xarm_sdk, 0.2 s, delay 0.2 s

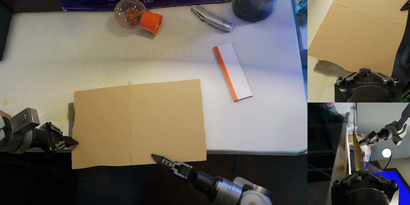R 302 119 43, 44 90 9, 1 -11 99, 4. L 337 350 49, 13 -35 -93, -91 -41 2, 0. Camera 153 1 864, 35 14 -93, 4 -99 -14
right.set_servo_cartesian([301.7, 119.2, 43.3, 84.8, -3.4, 154.4])
right.set_gripper_position(35)
left.set_servo_cartesian([337.4, 349.6, 48.7, 178.6, -21.8, -65.2])
left.set_gripper_position(0)

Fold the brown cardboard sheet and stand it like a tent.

right.set_servo_cartesian([304.4, 100.6, 101.6, 69.7, -11.5, 156.2])
right.set_gripper_position(0)
left.set_servo_cartesian([337.7, 310.6, 51.4, 176.5, -25.6, -65.0])
